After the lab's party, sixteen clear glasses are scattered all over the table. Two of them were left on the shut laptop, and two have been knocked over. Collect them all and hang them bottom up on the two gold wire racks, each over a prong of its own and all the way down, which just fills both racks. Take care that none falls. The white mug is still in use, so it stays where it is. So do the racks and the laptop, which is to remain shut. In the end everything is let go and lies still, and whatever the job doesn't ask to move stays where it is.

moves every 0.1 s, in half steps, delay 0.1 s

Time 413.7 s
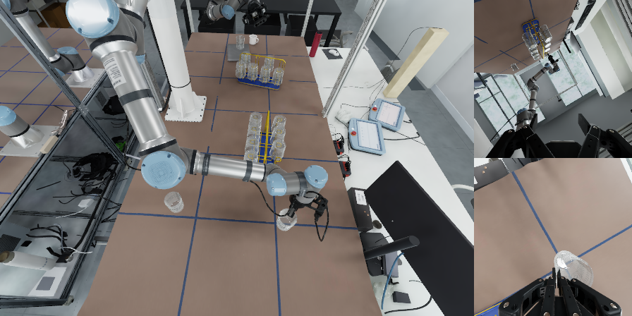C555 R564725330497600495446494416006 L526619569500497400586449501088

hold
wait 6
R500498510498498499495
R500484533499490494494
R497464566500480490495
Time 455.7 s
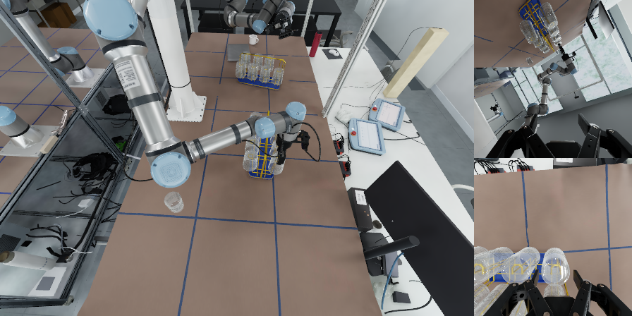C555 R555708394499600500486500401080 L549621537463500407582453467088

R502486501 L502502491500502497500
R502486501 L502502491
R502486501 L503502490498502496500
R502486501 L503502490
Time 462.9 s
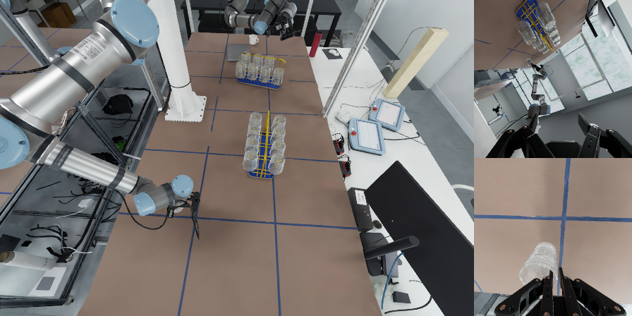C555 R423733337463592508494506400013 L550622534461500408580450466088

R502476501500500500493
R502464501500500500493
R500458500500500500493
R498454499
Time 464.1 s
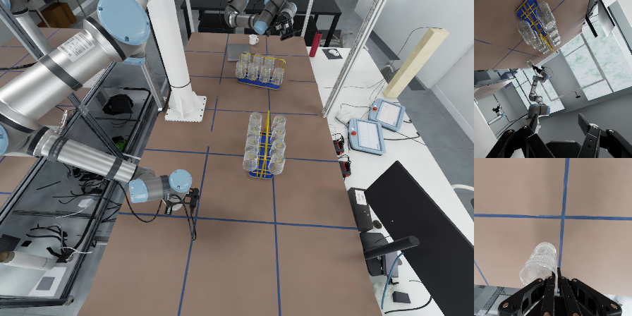C555 R424725337463592508494506400008 L550622534461500408580450466088

hold
R502500504
R505500516503500502493
R513502535510502507493
R523502563516504512493
R535502592523506515493
R546498624530508520493
R556490654536510525493
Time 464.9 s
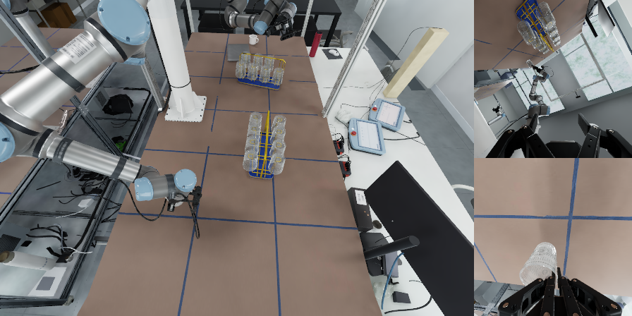C555 R425725343459590513492511401008 L550622534461500408580450466088

R568482684542512527493
R581468710548516532493
R591454736553518533493
R575460688542516527493
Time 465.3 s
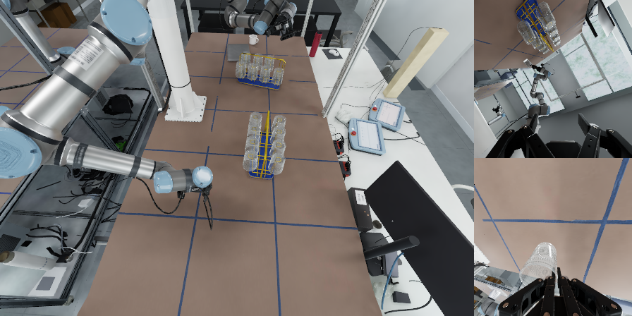C555 R433723364450581530485526405008 L550622534461500408580450466088

R584446706545518527493
R595430724549520528493
R578440681539518522493
R593422710546522525493
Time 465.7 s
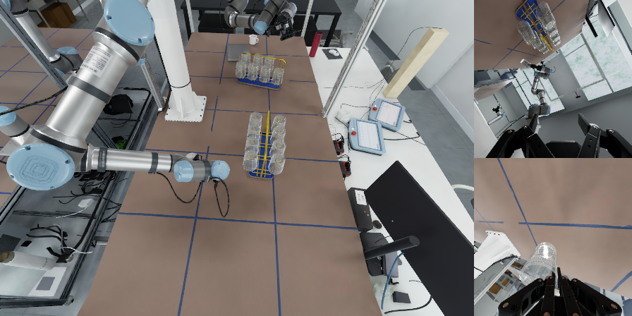C555 R441718385445569546476540412008 L550622534461500408580450466088

R611404734549526528493
R591420691540522523493
R610400721546526525493
R627380741551532526493
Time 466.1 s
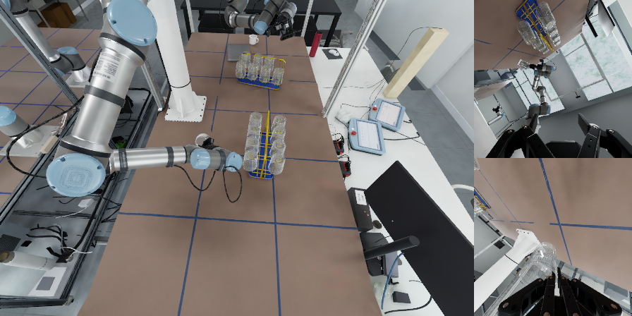C555 R453708411443553563463552423008 L550622534461500408580450466088

R604400696540526520493
R623380718546532522493
R592410659533524516493
R613388688538530519493
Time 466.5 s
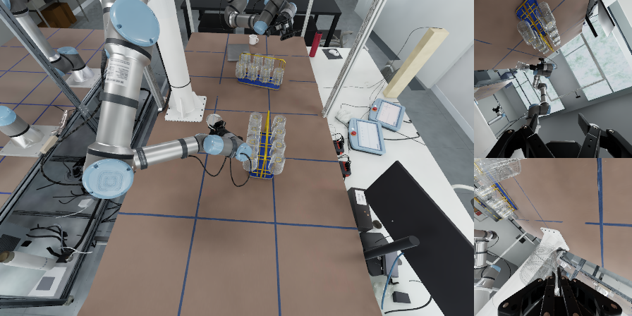C555 R468694439448532579448561441008 L550622534461500408580450466088

R633366711544536521493
R610388672537530518493
R629368690541538519493
R642356697543542520493
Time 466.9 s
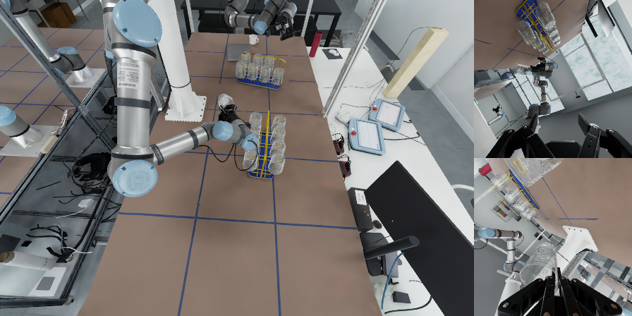C555 R482681461457514589436565459008 L550622534461500408580450466088

R615382656533534516493
R627368666535540517493
R635362666538542516493
R645348672539548518493
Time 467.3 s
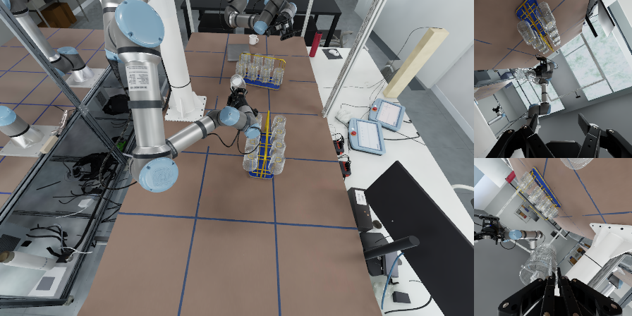C555 R497665482472497596426565480008 L550622534461500408580450466088

R616380634530538513493
R615378626530540513493
R612380616527542513493
R615376613527544513493
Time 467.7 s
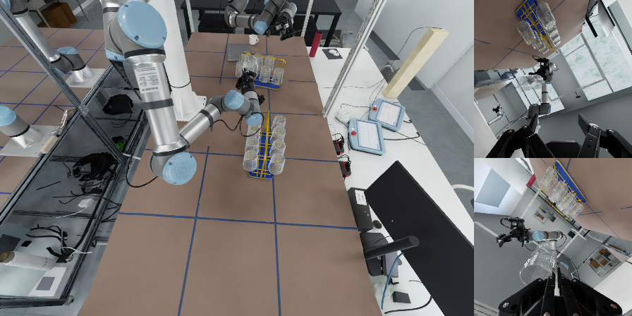C555 R512650500490482598421561503008 L550622534461500408580450466088

R612378606527544513493
R602386593526542512493
R589398578523538510493
R574414562518534509493
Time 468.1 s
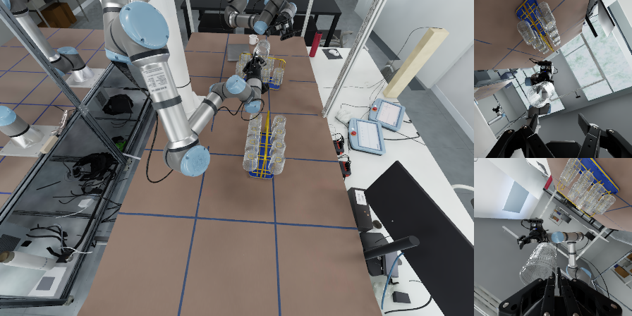C555 R526636512509472595420555524008 L550622534461500408580450466088

R558432547514526505493
R540450533509520504493
R524468521506512502493
R513480513504506501493
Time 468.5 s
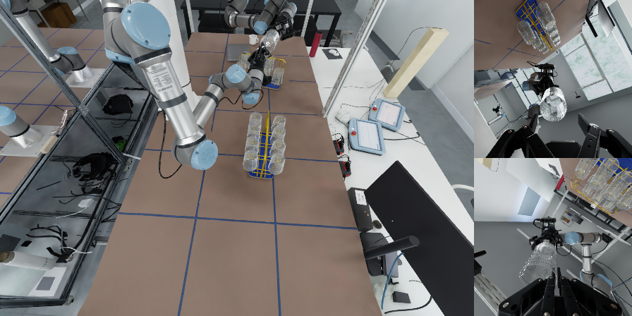C555 R534627518521466592422551537008 L550622534461500408580450466088

R507488508
R501494506
R499496504
R499498504
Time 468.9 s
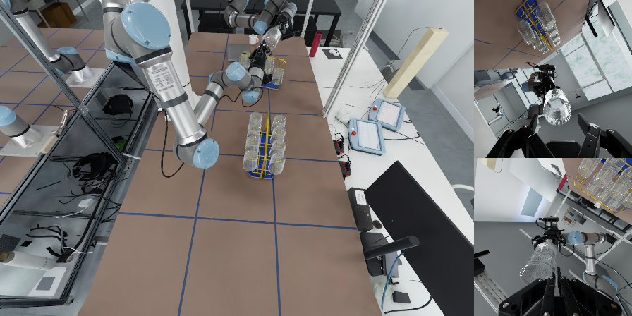C555 R535625519523465591423550539008 L550622534461500408580450466088

hold
hold
hold
hold
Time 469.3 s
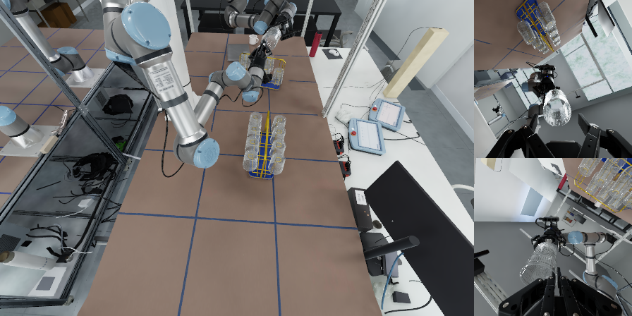C555 R535625520523465591423550539008 L550622534461500408580450466088

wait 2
R504498508 L496500492
R507498518 L492500484
R509496524 L490498477
R510496530 L486498472
R510496530 L486498472
R507496520 L490500480
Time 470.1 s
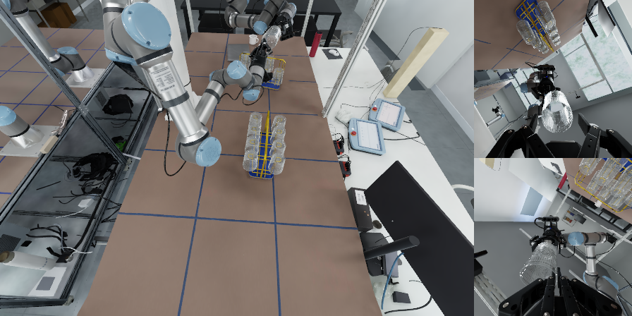C555 R535625522523465591423550539008 L550622533461500408580450466088

R505498514 L493500487
R502498507 L496500492498502499493
L496500495498502499493
L497500498498502499460
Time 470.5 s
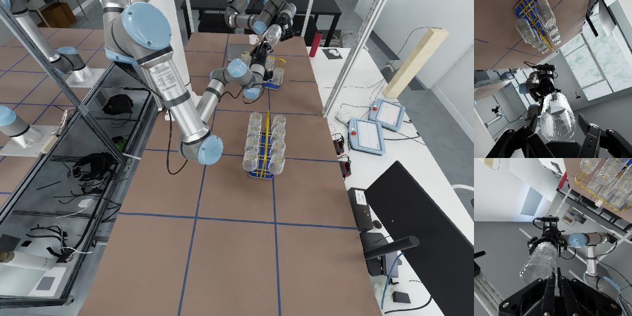C555 R536624524523465591423550539008 L549622531461500408580450466088

L498502499500500500460
R500502500500502500540 L498502499500500500460
R500502500500500500540 L500502500500500500460
R496494492500500500540 L504492508500500500470
